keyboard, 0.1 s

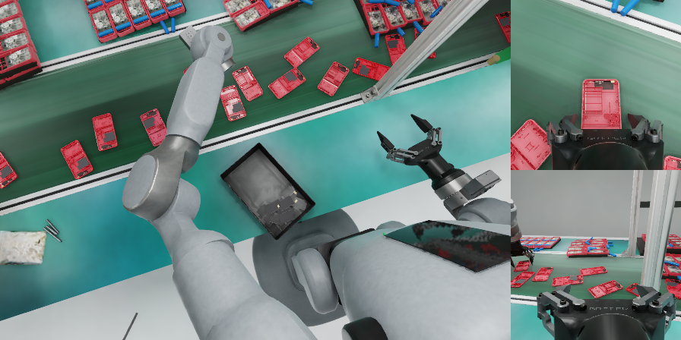R 360 624 245, -44 26 86, 89 2 45, 102. L -186 799 475, -29 91 31, 73 0 68, 82. Camera 805, 0 98 19, 100 0 0

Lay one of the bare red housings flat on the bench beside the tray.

L> x1
